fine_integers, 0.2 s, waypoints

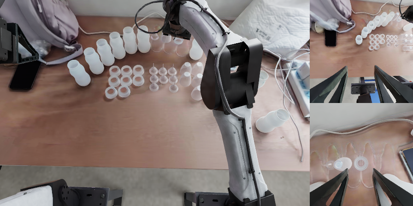R 603 -83 67, 55 -13 -82, -24 -97 -1, 54. L 276 273 296, 44 -4 -90, 4 -100 6, 60. Camera 50 -10 564, 43 2 -90, 4 -100 -1
60301,-8277,6745,29174,-3590,9072,5407,27561,27321,29639,30088,778,6881,5967

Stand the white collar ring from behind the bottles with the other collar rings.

61183,-8865,3031,29170,-3548,8820,5346,27832,25625,27491,28802,2330,5227,5926
